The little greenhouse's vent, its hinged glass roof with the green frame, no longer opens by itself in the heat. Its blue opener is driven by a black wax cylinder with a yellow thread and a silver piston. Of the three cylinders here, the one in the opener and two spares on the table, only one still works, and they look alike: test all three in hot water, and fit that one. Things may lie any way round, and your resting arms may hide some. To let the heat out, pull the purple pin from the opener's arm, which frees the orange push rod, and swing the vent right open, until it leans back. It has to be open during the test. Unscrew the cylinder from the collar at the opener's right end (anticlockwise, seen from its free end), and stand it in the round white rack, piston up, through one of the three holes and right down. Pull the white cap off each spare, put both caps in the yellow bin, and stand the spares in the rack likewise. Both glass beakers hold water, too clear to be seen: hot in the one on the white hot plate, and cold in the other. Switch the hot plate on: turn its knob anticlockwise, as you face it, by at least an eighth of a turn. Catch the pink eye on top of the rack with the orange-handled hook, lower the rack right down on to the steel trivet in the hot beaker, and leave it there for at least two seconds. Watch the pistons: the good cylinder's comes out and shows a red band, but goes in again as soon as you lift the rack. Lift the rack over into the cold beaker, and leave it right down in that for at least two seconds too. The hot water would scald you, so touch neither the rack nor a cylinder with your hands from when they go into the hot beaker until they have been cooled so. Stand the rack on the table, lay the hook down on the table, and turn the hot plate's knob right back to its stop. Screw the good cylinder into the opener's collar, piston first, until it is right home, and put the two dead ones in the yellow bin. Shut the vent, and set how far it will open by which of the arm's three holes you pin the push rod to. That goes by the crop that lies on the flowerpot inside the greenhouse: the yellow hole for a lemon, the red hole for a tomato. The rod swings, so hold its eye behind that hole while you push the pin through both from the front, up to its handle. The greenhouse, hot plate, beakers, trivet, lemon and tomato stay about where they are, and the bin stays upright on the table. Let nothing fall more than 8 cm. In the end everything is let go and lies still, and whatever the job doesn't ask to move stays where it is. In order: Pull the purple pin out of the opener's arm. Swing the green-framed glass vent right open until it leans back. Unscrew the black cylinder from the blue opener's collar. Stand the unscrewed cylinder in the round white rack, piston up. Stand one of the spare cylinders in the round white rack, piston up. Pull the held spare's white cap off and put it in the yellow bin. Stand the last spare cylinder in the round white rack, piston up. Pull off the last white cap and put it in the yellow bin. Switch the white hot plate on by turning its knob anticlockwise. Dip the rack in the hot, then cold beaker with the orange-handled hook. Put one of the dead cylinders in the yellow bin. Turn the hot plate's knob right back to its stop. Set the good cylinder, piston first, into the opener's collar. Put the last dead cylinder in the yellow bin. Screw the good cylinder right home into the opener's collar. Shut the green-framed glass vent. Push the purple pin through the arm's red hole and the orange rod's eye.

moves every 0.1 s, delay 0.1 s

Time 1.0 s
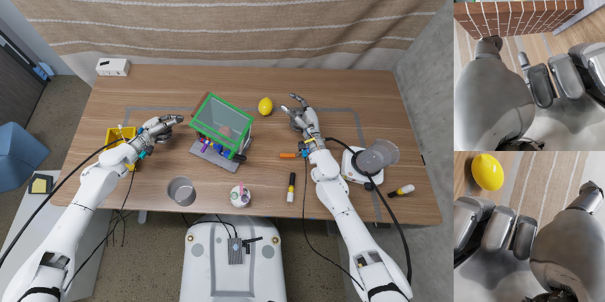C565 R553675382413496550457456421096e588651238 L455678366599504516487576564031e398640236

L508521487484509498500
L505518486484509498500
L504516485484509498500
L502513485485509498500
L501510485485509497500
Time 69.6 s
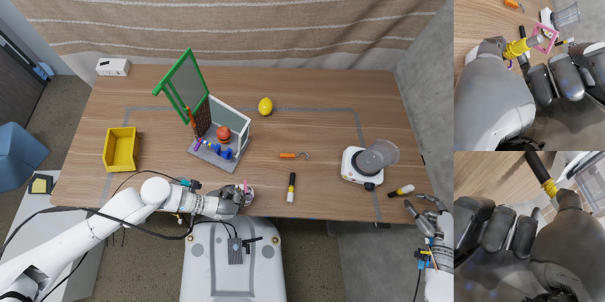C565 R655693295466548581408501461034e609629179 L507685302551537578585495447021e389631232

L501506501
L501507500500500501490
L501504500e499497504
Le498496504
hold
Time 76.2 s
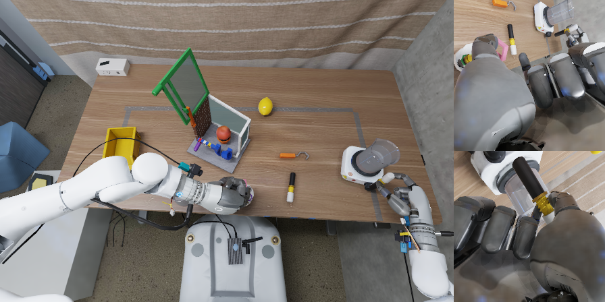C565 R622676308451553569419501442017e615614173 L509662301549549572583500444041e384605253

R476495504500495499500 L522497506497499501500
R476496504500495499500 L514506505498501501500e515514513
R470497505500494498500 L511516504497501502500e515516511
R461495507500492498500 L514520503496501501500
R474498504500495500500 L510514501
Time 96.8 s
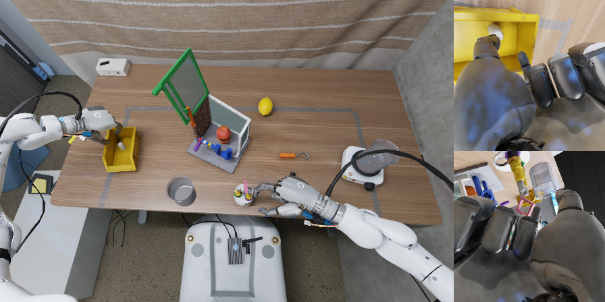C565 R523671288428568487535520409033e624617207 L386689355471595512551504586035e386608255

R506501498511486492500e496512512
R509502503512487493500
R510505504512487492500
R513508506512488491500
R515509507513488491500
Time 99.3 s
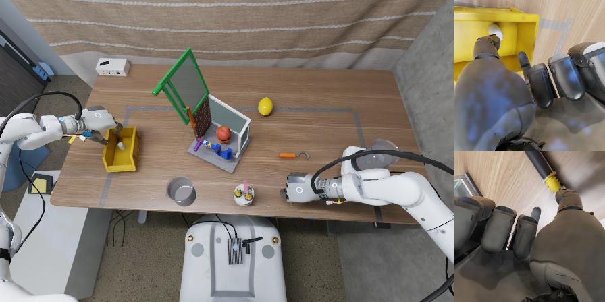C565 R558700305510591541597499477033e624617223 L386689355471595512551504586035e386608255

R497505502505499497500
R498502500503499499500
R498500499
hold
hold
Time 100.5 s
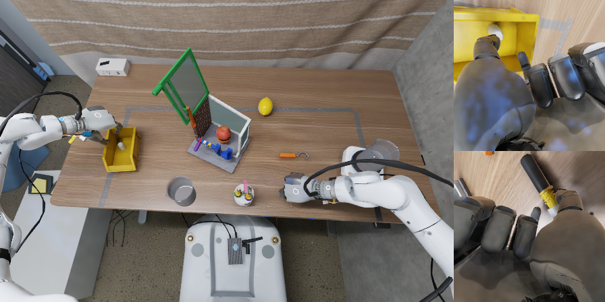C565 R559708308514588546597496478033e621622223 L386689355471595512551504586035e386608255

R499509504499501500475
R499503501500500500475
R500501500500500500493
hold
hold
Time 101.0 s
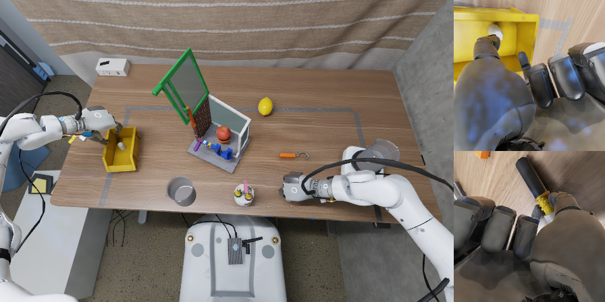C565 R559711310515588545597496477017e620624225 L386689355471595512551504586035e386608255

hold
R499492499499500501505
R499483499
R502477503
R503476504
R503486502
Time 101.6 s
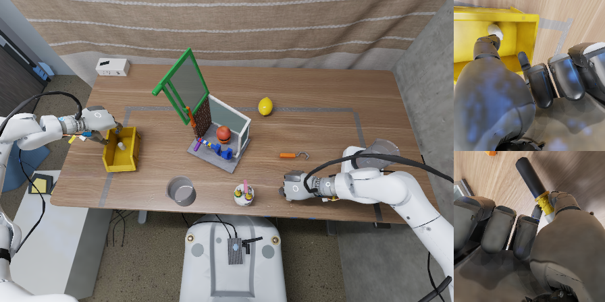C565 R558705309513589544597497477017e621622225 L386689355471595512551504586035e386608255

R503495502
hold
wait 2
R491491501501504502500
R481482502502507506500
R473477505503508509500
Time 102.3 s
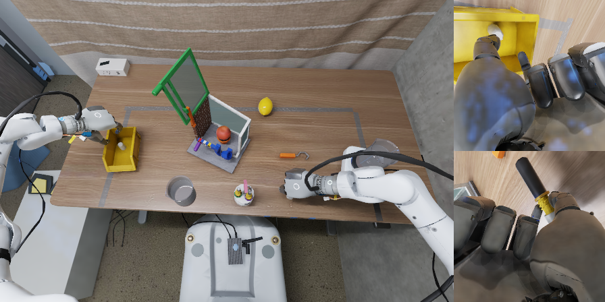C565 R556700309513589544596498474017e621622224 L386689355471595512551504586035e386608255

R474477507502509509500
R473476507502509509500
R474476510502509509500 L507496497500501499507
R473476511501509509500 L514492493500503498507
R473476513501510509500 L517491491500504497500
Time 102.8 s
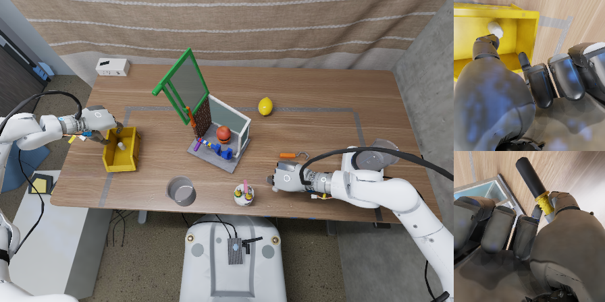C565 R543689313507589545590514459017e619626220 L388688354472595513552504585039e385607254

R483484509502506506500 L510496494500502498500
R483484509501505506500 L516493493500503497500
R479481512499508508500 L526488490500505495500
R474476515499509510500 L531485489500507494500
R475478515499508510500 L530486490500507495500
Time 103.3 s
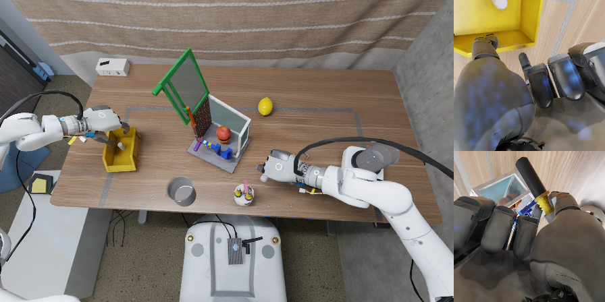C565 R534679318502590544581524447017e616632220 L398682350480597515558499582041e383607250

R476479515498508510500 L531485491500506494500
R476480514498509510500 L532485491501506494500
R484487509499505506500 L519492494500504497500
R484489507498504506500 L519492495500504497500
R482488510496506508500 L527488495501505495500
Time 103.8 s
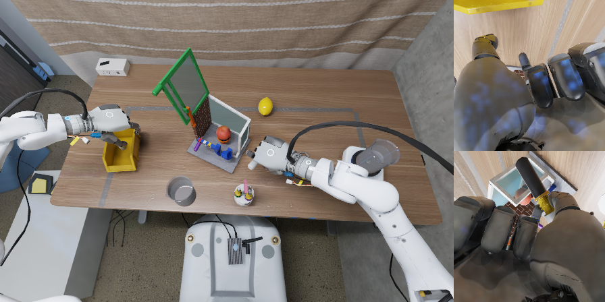C565 R524671324495591541569533436017e610638222 L411675347491598517565493576041e382606248

R478485512496507510500 L534484494502507494500
R485490507498504506500 L520492495501504497500
R485493505497504506500 L520491495501504496500
R482493506494506509500 L526488493501505495500
R478492507493506510500 L534484492501507494500
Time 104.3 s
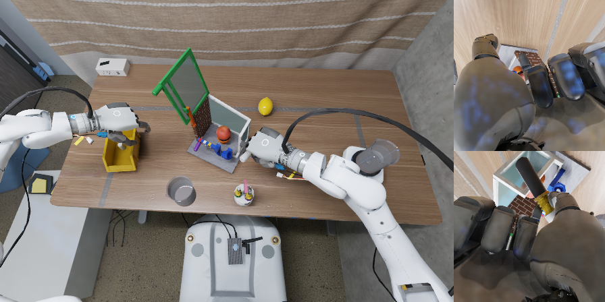C565 R517667328488593536558536427017e605643225 L424669344500598519570486570041e382606247

R487495505496503506500 L521492495501504497500
R486498503496503506500 L521492495502504497500
R483500503493504508500 L527488492502505495500
R478500502492504510500 L534485490502507493500
R486499503495503506500 L520492494501504496500
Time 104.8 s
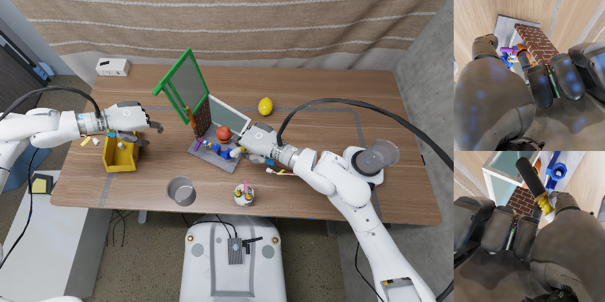C565 R509666330478594527548534419017e599648227 L437663341511597521574478563041e382606246

R486502500494502505500 L521493492502505496500
R482504500492502507500 L528491489503506495500
R477506499491503509500 L534489487503507494500
R485504500494502506500 L521494491502505497500
R484506498494501505500e493503504 L521496490502505496500
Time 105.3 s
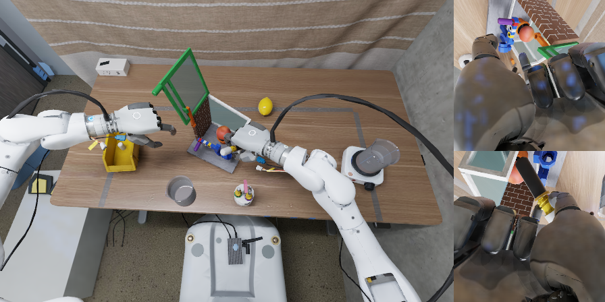C565 R502668330469593517540529413017e592652228 L449658336521595524578469555041e382607246

R481509498491501506500 L528496487503507495500
R477512497489500508500 L535496483504509494500
R485507499494500505500 L522498489503505496500
R486509500494500504500 L521504490503505497500
R483510499492499506500 L523509489504506497500
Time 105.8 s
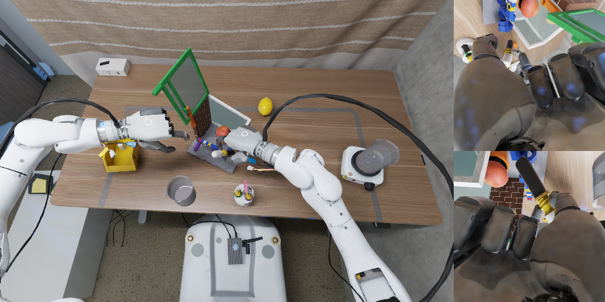C565 R494672329460592505537521409017e588654230 L461656331530592526580461545041e383610245

R482511499492499506500 L526508487503507495500
R486509500494499504500 L521507489502506496500e506515502
R490505500496500503500 L514504494502504498500
R492504501497500502500 L511505496502503498500
R491504501497499502500 L510506497502502498500
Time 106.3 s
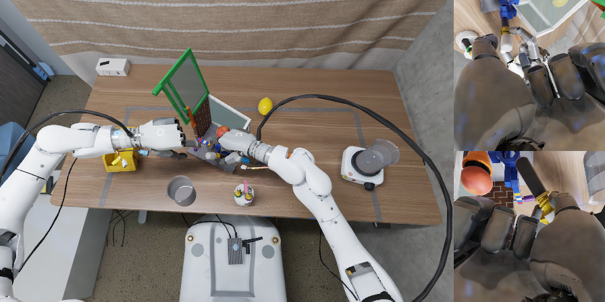C565 R488677329454589495536514408017e584655233 L470660327537589528582455535041e385615246

R492504501497499502500 L509507497501502499500
R493503500497499502500 L508506497
R493503500498499502500 L508505498500502499500
R493502500498499502500 L507506498501502499500
R494502500 L507506498
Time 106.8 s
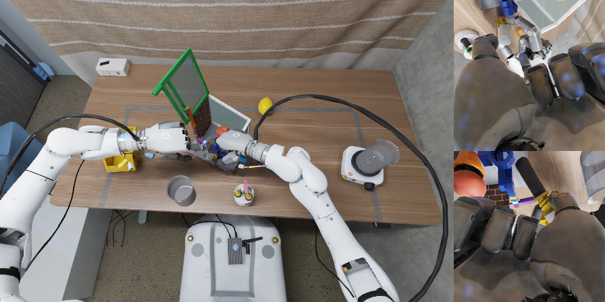C565 R486679329452587490537510408017e582655234 L473662326539588528582453532041e386618246

R494501501498500501500 L506505498501501499500
R495500500 L504504498
R497499500 L503502498
R498499500 L502501499
R498499500
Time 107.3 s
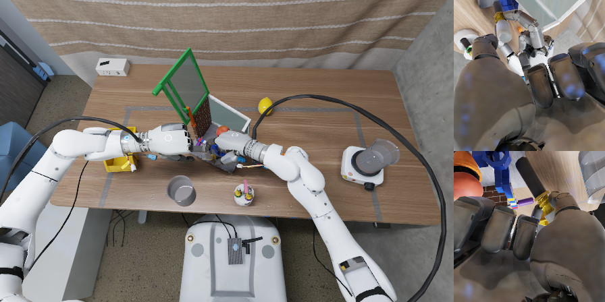C565 R485680329451586488537508407017e581655235 L475664325540587529582452530041e387619246

R498499500
R498499500
R498499500
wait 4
L503506501
L506512502
L507516502499501499500
L507515503
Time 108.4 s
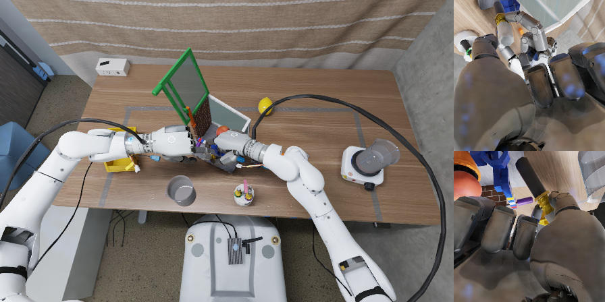C565 R484680329451586488537509407017e581655235 L477667325540587529582452530041e388621247

L507514504
L507513504500500498500
L504508502500500499470
L501503501500500500470
L499500501500500500491
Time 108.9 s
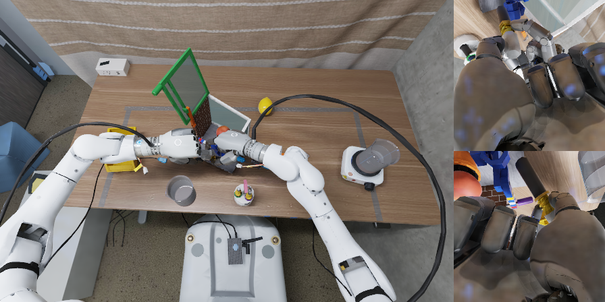C565 R484680329450586488537509407017e581655235 L480673326542586528582451529022e391625249

hold
hold
hold
L497493499
L494487497
L492483496
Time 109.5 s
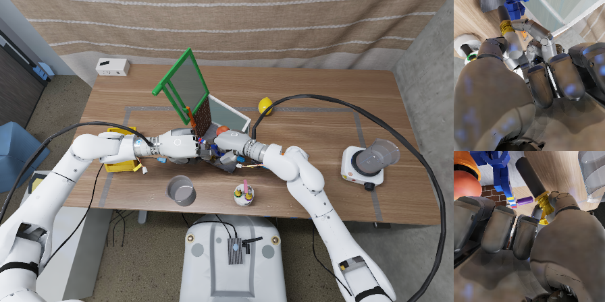C565 R484680329450586488537509407017e581655235 L479672326542586528582451530018e391624249

L491483496
L491486495
L491486495
L494492496
L497498499
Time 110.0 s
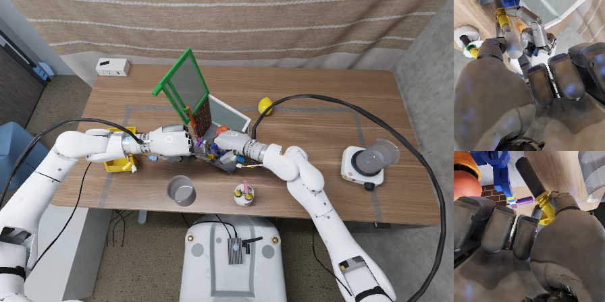C565 R484680329450586488537509407017e581655235 L475664324543586528582450529018e387620246

hold
hold
R507492497499498504500 L486502503500496503500
R514485493498496507500 L472504507500492505500
R522488493498496508500 L464506511500490507500
R522493490497496508500 L464507512499491507500
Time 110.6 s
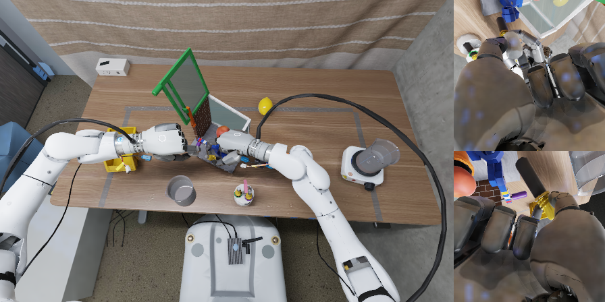C565 R486675326445582484541510409017e583655235 L468664326536588531581454535018e385617243

R522496489496496508500 L465507512499491507500
R516498493498498505500 L476505509499493504500
R517499494498498505500 L476506509499494504500
R518495490497496508500 L471507511499493505500
R523497490497496508500 L464508514499491506500
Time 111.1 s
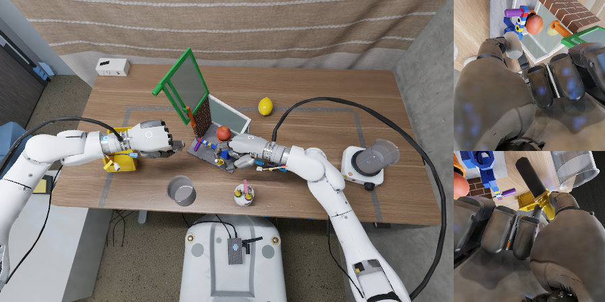C565 R494671320435572476546512412017e588653233 L454668331524591533580462546018e382613240

R517500494498498505500 L476505510499494504500e500504496
R519500496497498505500 L476506509498494504500e501506497
R523496495496497507500 L472506511498492504500
R528497497496497507500 L465507513498491505500
R520498500498498505500 L475505508499494504500
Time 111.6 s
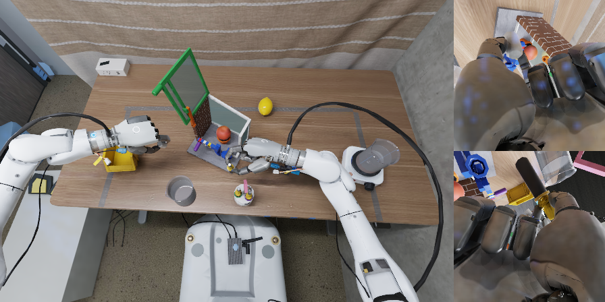C565 R503669316428561467550513414017e591651234 L440671337512594533577471557018e381612239

R521501501497499505500 L475505508499494504500
R525500498495498508500 L470507509498493504500e501504500
R530503498495498508500 L463509510497492505500e502505501
R520504500497499504500 L476505507498495503500
R516510496496499504500 L476505506498495504500
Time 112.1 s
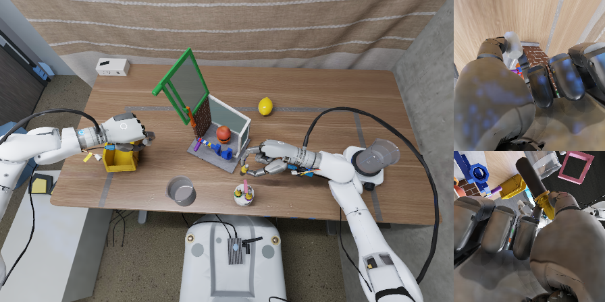C565 R514668314422549461552514416017e592650237 L426675341501595530572479566018e381612239

R516513490494499506500 L470506506498493505500
R518520488492500506500 L464509505497492505500
R511513491494500504500 L475506503498494503500
R504513491496500502500e504498499 L475507502497494504500
R500511489497500502500e505499496 L469509501496493505500e502503503
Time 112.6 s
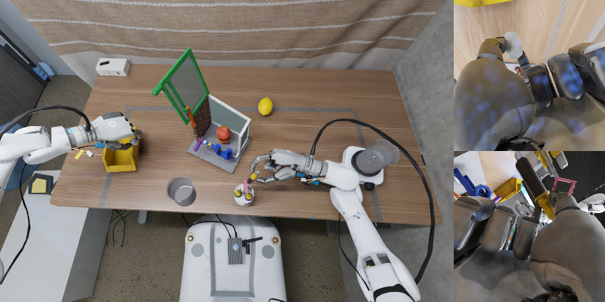C565 R521674310419538456551512415017e591650238 L413678343491596526565486574018e381611239

R500516485496500500500 L463510501495492506500e502503505
R500510490 L477505502497495503500
R501505495 L478507501496495503500
L476511500495494504500
L475511499495494504500
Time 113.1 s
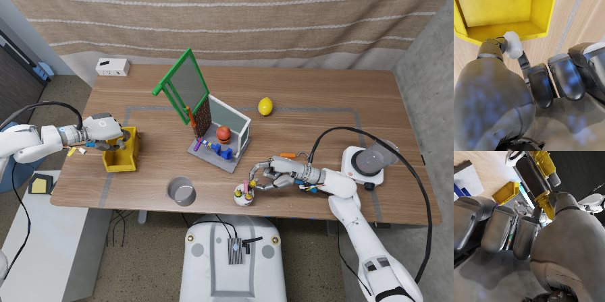C565 R521678305418535455551509415017e592650236 L399683344480597517558498582018e382611241

L481508499496495504500
L486506500497496503500
L491507502498497502500
L493507502497497502500
L494507501497498502500
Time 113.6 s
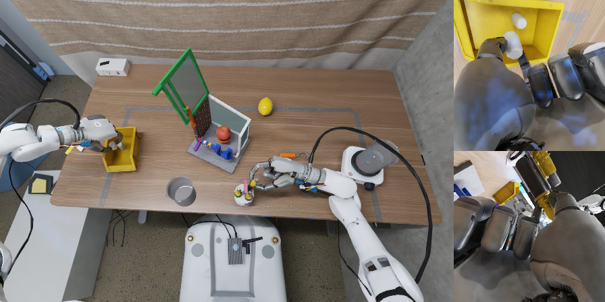C565 R521678305418535455551509414017e592650236 L390687343474596509551506586018e383612243

L496505502498498501500
L495506502498498501500
Re504497502 L495506502498498501500
Re504497503 L495505501498498502500
L496504501
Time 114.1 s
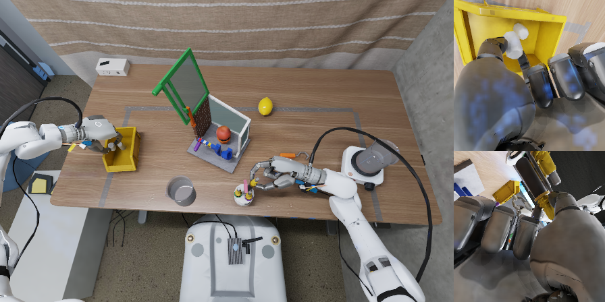C565 R521678305418535455551509414017e593650236 L388690344471596504548511587018e384613246

L499502501
hold
hold
hold
hold
hold
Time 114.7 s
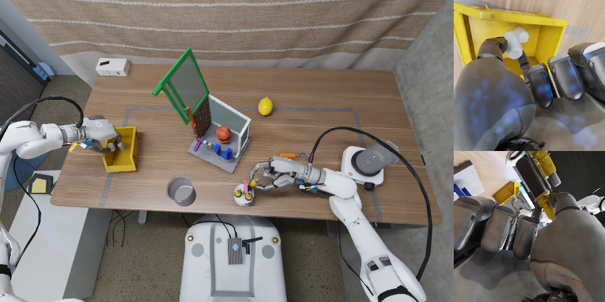C565 R521678305418535455551509414017e593649236 L387691344470595503547512587018e384613247

hold
R501504500 L500509501
R501507499499500501500 L499519502
R499509499 L500526500
R497509499 L501527500
R496507500500500499500 L501526499
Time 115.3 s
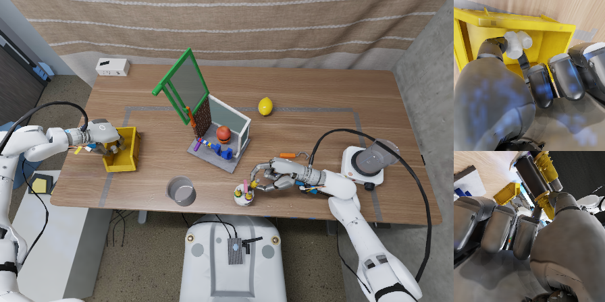C565 R522680305418534455551509414017e591650238 L387699345470595503547512587018e386615248

R496510498 L501524499
R498507498 L500514499499500500523
R498502499 L500505500499500500523
L500499501500500500510
hold
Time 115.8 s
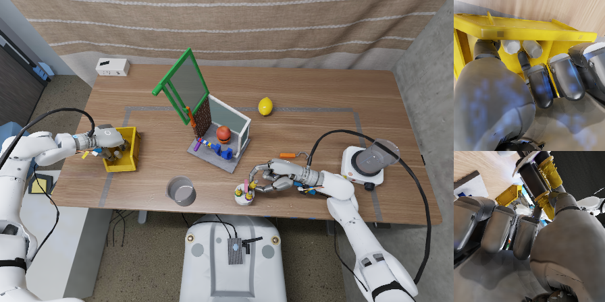C565 R521683305418535455551508414017e590650239 L387706345470595503547512587035e388618250

hold
hold
hold
L500489500
L500479500
L499474501
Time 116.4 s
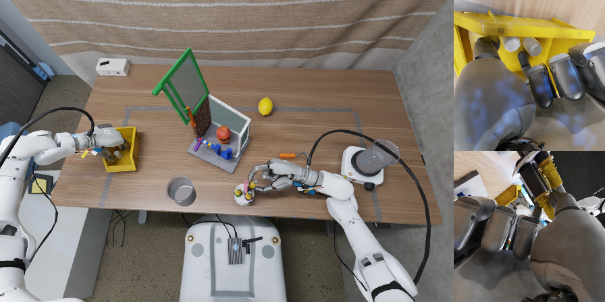C565 R521683305418535455551508414017e590650239 L387704345470595502547513587035e387617250

L498477500
L499481500
L499485500
L500490500e495491498
L500492500e496491498
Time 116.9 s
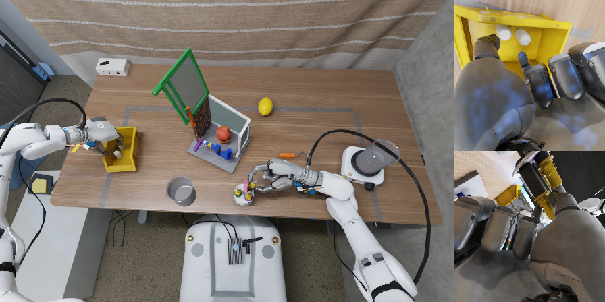C565 R521683305418535455551508414017e590650239 L387694345471596503547512587035e385614248

L498494499
L499493500
L500492500
L500492500
L500492501
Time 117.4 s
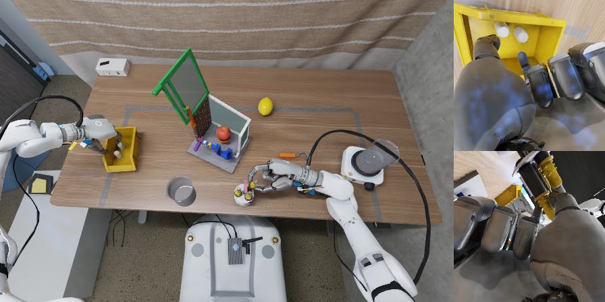C565 R521683305418535455551508414017e590650239 L387690345470595502547513587035e384611248

L500495500
L500497501
hold
hold
hold
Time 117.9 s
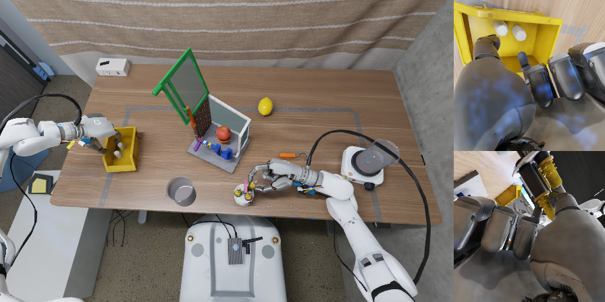C565 R521683305418535455551508414017e590650238 L387689345470595503547512587035e383610247

hold
R498503500500500495500
R496507500500500491500
R498506501501500490500
R497507501501500489500
R498507501500500492500
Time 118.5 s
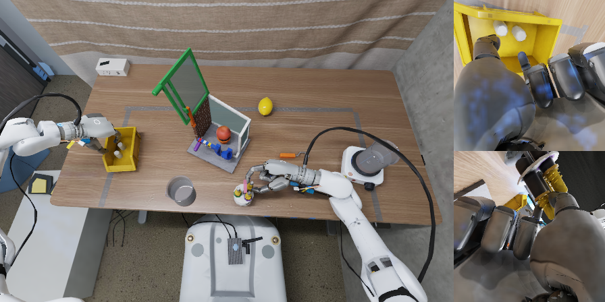C565 R518686305423545454552502415017e593649235 L387689345470595503547512587035e383610247

R500505500500500496500
R501505501
R502505501
R502507501
R500507501
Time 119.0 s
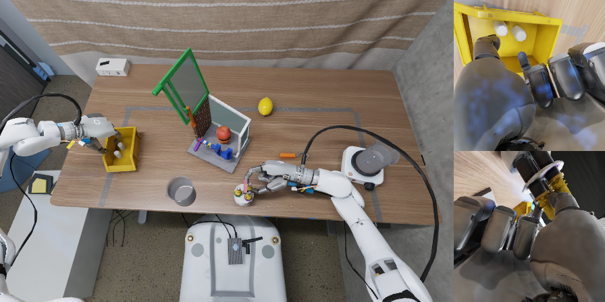C565 R518689305426550454552498415017e595649234 L387689345470595503547512587035e384610247

R500507501
R500504501500500499514
R500501501500500499514
R501501500500500500506
hold
